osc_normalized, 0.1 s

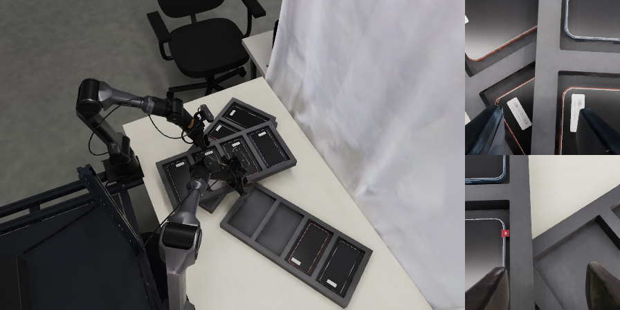R 370 19 140, 67 -2 -74, 0 -100 3, 45. L 297 241 138, 39 0 -92, 1 -100 1, 46. Camera 79 -502 1200, 23 50 -84, 91 -41 0

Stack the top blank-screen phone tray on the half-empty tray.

[0.036, 0.002, -0.004, 0.000, 0.000, 0.000, 0.08, -0.051, -0.001, -0.002, 0.002, -0.006, -0.002, 0.08]
